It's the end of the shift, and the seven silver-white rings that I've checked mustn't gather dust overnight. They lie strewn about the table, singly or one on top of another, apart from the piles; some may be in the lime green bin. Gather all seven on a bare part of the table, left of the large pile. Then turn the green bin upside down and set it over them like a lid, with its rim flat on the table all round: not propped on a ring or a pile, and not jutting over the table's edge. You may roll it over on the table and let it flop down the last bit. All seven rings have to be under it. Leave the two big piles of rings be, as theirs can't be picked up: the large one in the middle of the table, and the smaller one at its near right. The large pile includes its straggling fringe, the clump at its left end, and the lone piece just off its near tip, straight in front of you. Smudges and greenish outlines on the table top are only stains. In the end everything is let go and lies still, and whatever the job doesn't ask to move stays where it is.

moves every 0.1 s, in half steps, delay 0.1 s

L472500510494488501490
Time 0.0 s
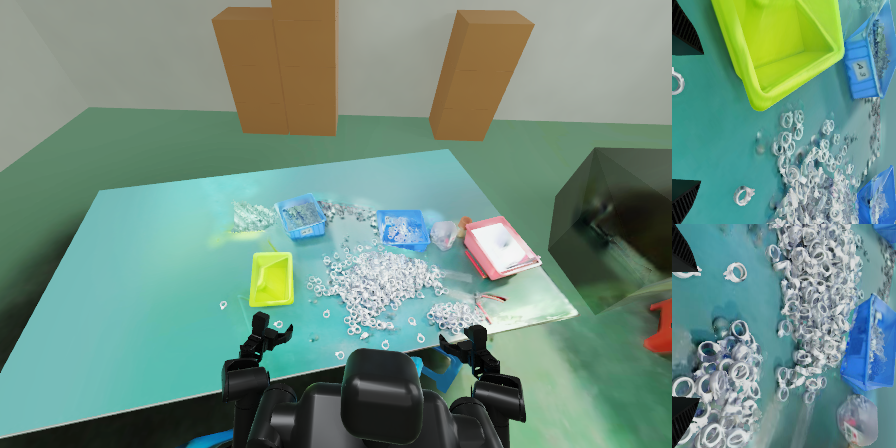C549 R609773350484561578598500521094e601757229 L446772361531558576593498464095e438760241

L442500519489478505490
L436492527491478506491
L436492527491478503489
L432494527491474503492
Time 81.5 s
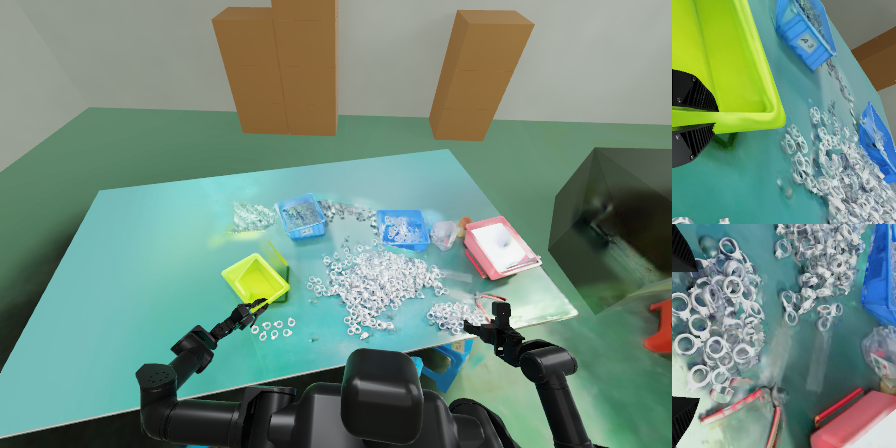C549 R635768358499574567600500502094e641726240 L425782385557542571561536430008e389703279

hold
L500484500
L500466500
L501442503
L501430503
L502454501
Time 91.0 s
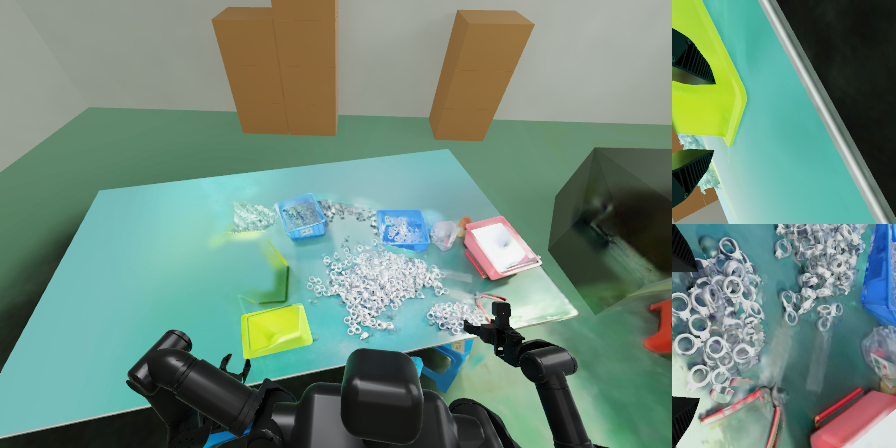C549 R635768358499574567600500502094e641726240 L406785329495557582408466518055e395675295

L502450475
L503448473
L501468484
L501490496
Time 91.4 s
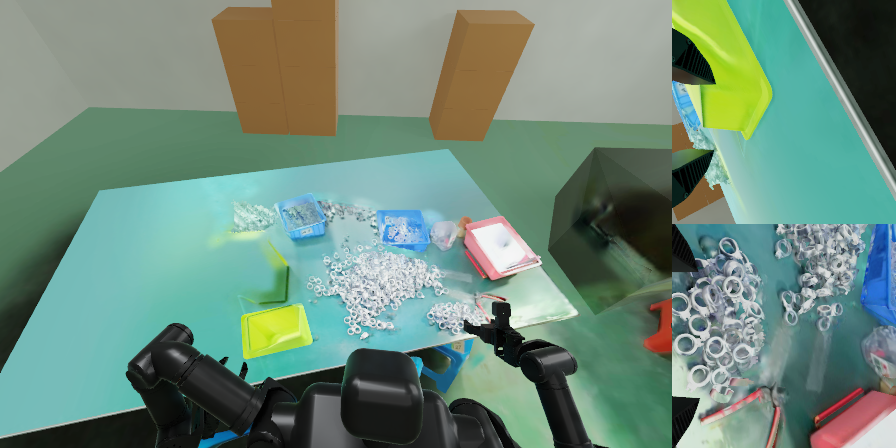C549 R635768358499574567600500502094e641726240 L407775324495557582408466518055e398668297

hold
hold
hold
hold
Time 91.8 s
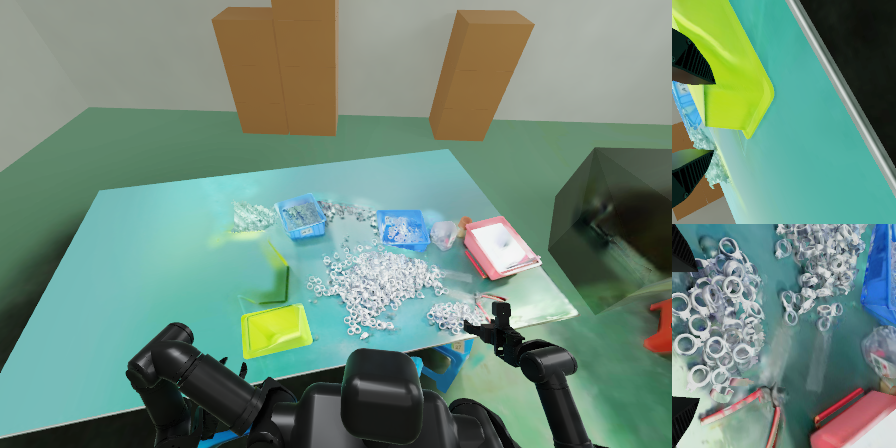C549 R635768358499574567600500502094e641726240 L407775324495557582408466518055e398668297

hold
hold
hold
hold
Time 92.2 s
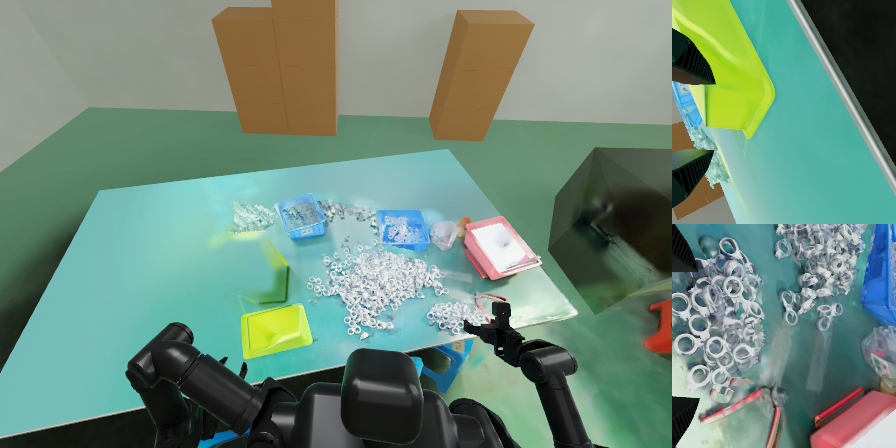C549 R635768358499574567600500502094e641726240 L407774324495557582408466518055e398668297

hold
hold
hold
hold
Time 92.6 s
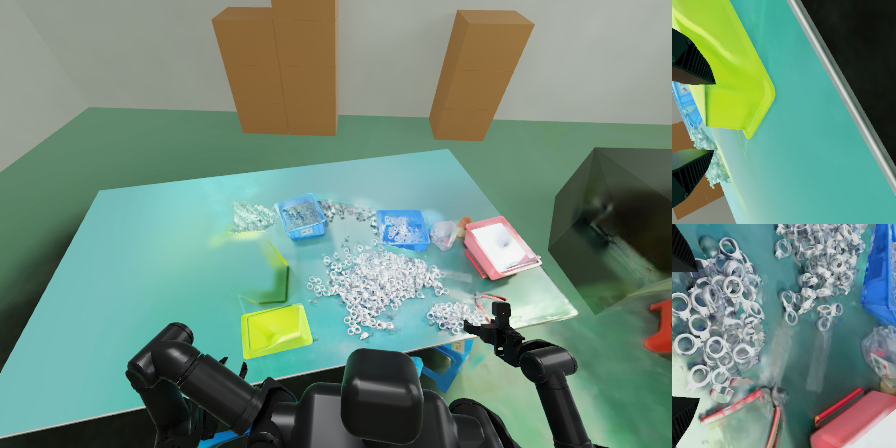C549 R635768358499574567600500502094e641726240 L407774324495557582408466518055e398668297

done
